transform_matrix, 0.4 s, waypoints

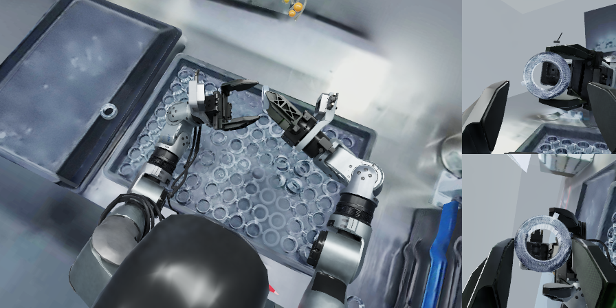R 373 73 229, 24 96 12, 16 8 -98, 43. L 364 99 219, 40 -78 48, -86 -49 -10, 66. Camera 102 -3 710, 28 16 -94, 50 -87 0
right matrix: 0.956 0.163 0.244 0.373 -0.258 0.077 0.963 0.073 0.138 -0.984 0.116 0.229; gripper: 0.043
left matrix: -0.310 -0.864 0.397 0.364 0.374 -0.494 -0.785 0.099 0.874 -0.095 0.476 0.219; gripper: 0.066

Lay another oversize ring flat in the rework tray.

right matrix: 0.956 0.163 0.244 0.373 -0.259 0.077 0.963 0.073 0.138 -0.984 0.116 0.229; gripper: 0.025
left matrix: -0.308 -0.865 0.396 0.373 0.362 -0.491 -0.792 0.081 0.880 -0.100 0.465 0.229; gripper: 0.062
